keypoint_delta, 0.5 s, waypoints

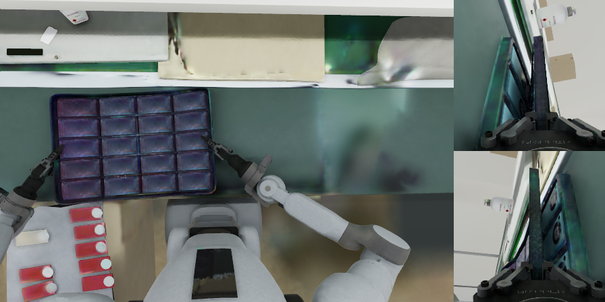R -33 895 71, -77 17 61, 23 97 2, 11. L -514 890 37, 53 14 84, 23 -97 2, 11. Camera 950, 5 100 3, 100 -5 0

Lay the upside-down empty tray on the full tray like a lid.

R496513500502509501497487500 L495513497498509500503489501
